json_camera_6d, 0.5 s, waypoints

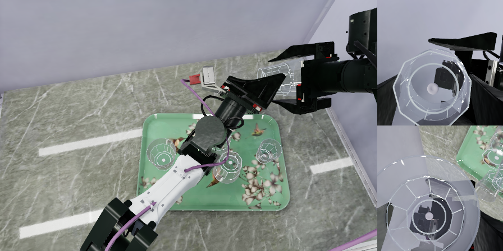R 202 -102 546, -36 -15 92, 12 97 20, 86. L 187 -103 543, 55 -83 -6, -4 4 -100, 72. Camera 743, 1 -42 -91
{"right": {"position": [0.202, -0.102, 0.546], "rotation": [0.924, -0.182, 0.337, 0.118, 0.972, 0.202], "gripper": 0.086}, "left": {"position": [0.187, -0.103, 0.543], "rotation": [-0.832, -0.555, 0.008, -0.037, 0.042, -0.998], "gripper": 0.072}}

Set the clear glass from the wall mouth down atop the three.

{"right": {"position": [0.236, -0.082, 0.496], "rotation": [0.916, -0.191, 0.354, 0.144, 0.977, 0.156], "gripper": 0.086}, "left": {"position": [0.170, -0.083, 0.589], "rotation": [-0.720, -0.664, -0.203, 0.259, 0.015, -0.966], "gripper": 0.032}}
